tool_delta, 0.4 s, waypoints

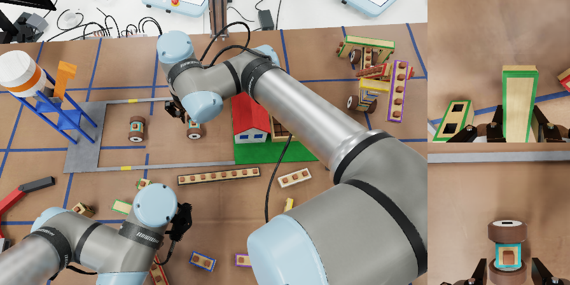R -106 754 419, 0 100 0, 100 0 3, 48. L -230 777 130, -33 94 10, -30 -1 -95, 31. Camera 828, -5 91 41, 100 5 0

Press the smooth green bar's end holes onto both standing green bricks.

R500500500500500500501 L450503500523499561469
